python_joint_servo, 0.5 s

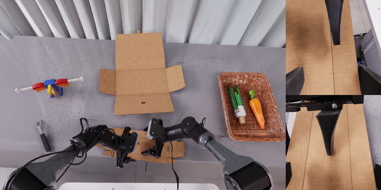R joints 26 97 -52 62 50 -98, 237 -18 32, -4 73 -68, 98 -10 -17, 101. L joints -33 92 -51 -45 48 93, 196 26 14, -7 -55 -83, -99 16 -2, 66. Camera -3 -10 854, 49 0 -87, 1 -100 0
right.servo_j([0.450, 1.692, -0.904, 1.090, 0.871, -1.704])
right.gripper.move(0.101)
left.servo_j([-0.579, 1.601, -0.888, -0.780, 0.843, 1.616])
left.gripper.move(0.066)

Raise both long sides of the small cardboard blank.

right.servo_j([0.504, 1.622, -0.834, 1.114, 0.895, -1.691])
